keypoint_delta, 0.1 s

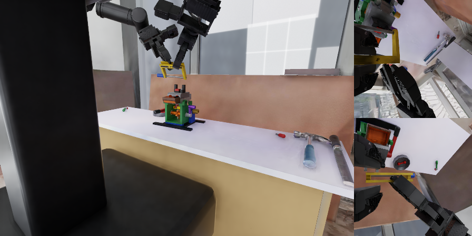R 4 -38 762, -27 57 78, 31 -71 63, 34. L -30 -33 799, 44 56 -70, -23 -68 -69, 17. Camera 231, 0 25 97, 100 0 0

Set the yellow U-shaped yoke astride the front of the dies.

R499504506502496502499502496 L500500500504512512496488488
